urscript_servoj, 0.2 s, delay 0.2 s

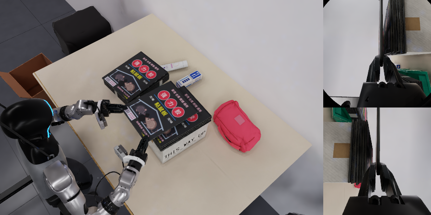R joints -12 -48 -19 -18 -25 -25 30, 322 -158 210, 81 58 -1, 1 0 100, 7. L joints -37 26 -25 -36 59 15 -37, 326 2 211, 80 -60 -1, 0 1 -100, 7. Camera 90 -581 1151, 32 45 -84, 82 -58 0
servoj([-0.2139, -0.8308, -0.3282, -0.3204, -0.4420, -0.4451, 0.5203]) # right
rq_move(233) # right
servoj([-0.6389, 0.4462, -0.4340, -0.6215, 1.0271, 0.2573, -0.6444]) # left
rq_move(233) # left

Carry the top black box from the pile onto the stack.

servoj([-0.3480, -0.7161, -0.1089, -0.5026, -0.6018, -0.1974, 0.5869]) # right
rq_move(255) # right
servoj([-0.4968, 0.6399, -0.1786, -0.6396, 0.7780, 0.1108, -0.5632]) # left
rq_move(255) # left
